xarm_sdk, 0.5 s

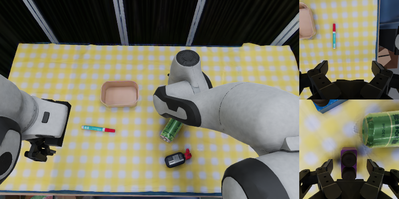R 577 -100 29, 0 0 -100, -83 55 0, 67. L 333 252 315, 1 2 -100, -100 2 -1, 85. Camera 234 -9 862, 37 2 -93, 7 -100 0
right.set_servo_cartesian([576.6, -100.5, 28.8, 179.8, 0.0, -123.5])
right.set_gripper_position(674)
left.set_servo_cartesian([333.1, 251.7, 314.9, -179.5, 1.1, -91.0])
left.set_gripper_position(849)

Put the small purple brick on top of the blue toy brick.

right.set_servo_cartesian([578.0, -101.0, 29.6, 180.0, 0.1, -123.0])
right.set_gripper_position(0)
